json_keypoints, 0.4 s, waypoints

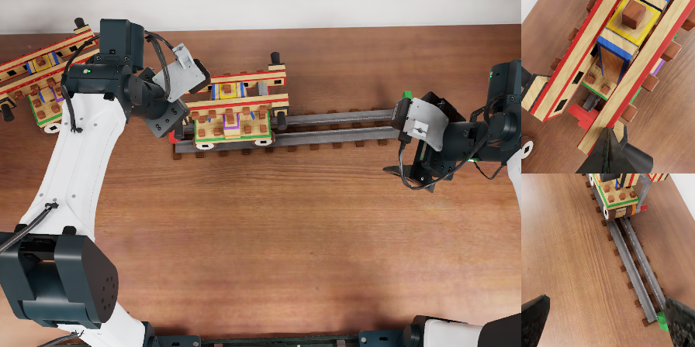R 323 -202 248, 34 58 -74, 93 -34 16, 94. L 423 173 206, 36 -30 -88, -79 -60 -12, 0. Camera 31 29 898, 35 0 -94, -3 -100 -1
{"right": {"points": [282.5, -271.8, 337.6, 269.9, -183.2, 239.5, 375.6, -221.4, 257.5]}, "left": {"points": [379.8, 209.5, 312.2, 415.1, 167.0, 205.1, 431.0, 179.0, 207.5]}}

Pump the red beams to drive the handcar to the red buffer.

{"right": {"points": [283.4, -270.9, 337.7, 270.7, -183.1, 238.8, 376.6, -220.9, 257.4]}, "left": {"points": [374.6, 229.3, 299.3, 411.9, 185.7, 193.5, 427.9, 197.4, 196.2]}}
